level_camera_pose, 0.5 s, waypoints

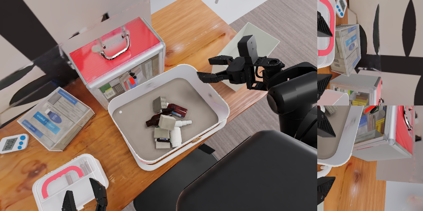R 179 625 383, -64 63 45, 63 10 77, 79. L -246 626 -45, -46 21 86, 87 -5 48, 72. Camera 821, 0 94 34, 100 0 0
R545656346436563545563510577079 L439657239454521586587495548072

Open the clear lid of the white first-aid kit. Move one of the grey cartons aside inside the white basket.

R542656343438567541566516574077 L409656225449514585586500551034
